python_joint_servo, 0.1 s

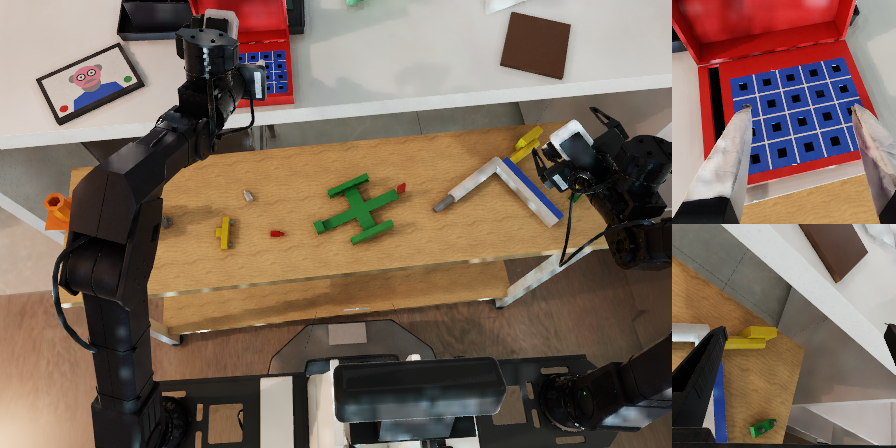R joints -6 105 -28 -53 10 -46, 412 -350 47, 93 7 -37, 30 -72 62, 101. L joints -17 129 -90 -7 6 -5, 554 178 91, 88 -14 -46, -16 -99 -1, 60. Camera 6 55 705, 38 -3 -93, -6 -100 0
right.servo_j([-0.112, 1.831, -0.482, -0.929, 0.175, -0.805])
right.gripper.move(0.101)
left.servo_j([-0.289, 2.254, -1.576, -0.120, 0.113, -0.087])
left.gripper.move(0.060)

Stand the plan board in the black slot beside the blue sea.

right.servo_j([-0.126, 1.935, -0.596, -0.890, 0.191, -0.968])
